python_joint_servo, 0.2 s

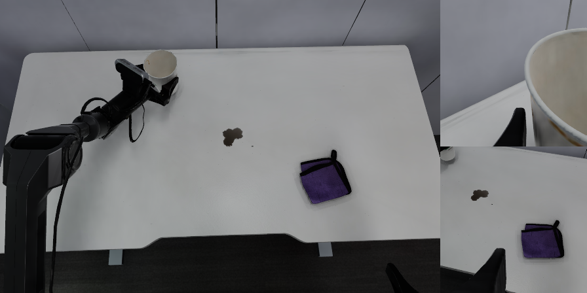R joints 3 -2 -27 8 66 -9, 99 -272 378, 82 16 -55, 21 -98 2, 100. L joints -1 159 -100 45 -51 -23, 603 158 96, 78 -58 -25, -60 -80 1, 78. Camera 88 17 858, 36 -1 -93, -3 -100 0
right.servo_j([0.058, -0.039, -0.469, 0.137, 1.160, -0.162])
right.gripper.move(0.100)
left.servo_j([-0.023, 2.776, -1.740, 0.782, -0.882, -0.405])
left.gripper.move(0.078)

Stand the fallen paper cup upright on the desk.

left.servo_j([-0.024, 2.805, -1.762, 0.775, -0.885, -0.395])
left.gripper.move(0.074)
